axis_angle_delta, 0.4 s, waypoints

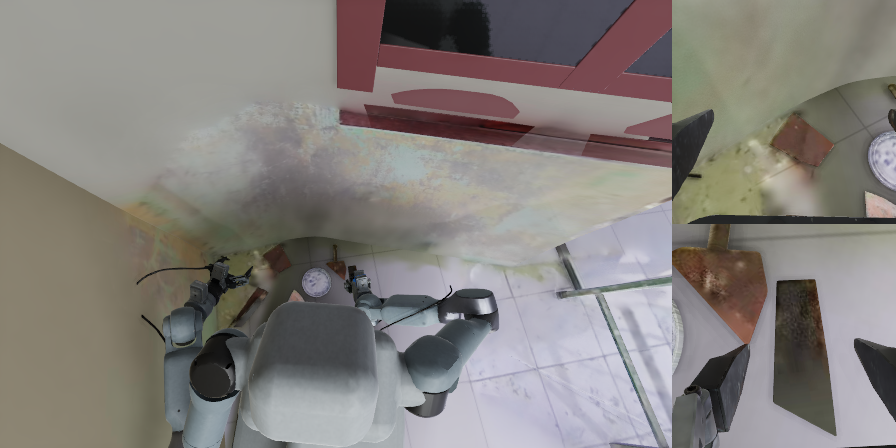R 312 -93 67, 48 12 -87, 25 -97 0, 67. L 287 336 358, 76 -21 -61, -25 -97 2, 101. Camera 71 -17 1433, 34 2 -94, 8 -100 1

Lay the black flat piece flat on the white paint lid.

right position: -0.5 -0.2 -5.7; rotation: -0.73 0.63 0.25 0.1; gripper: 6.8
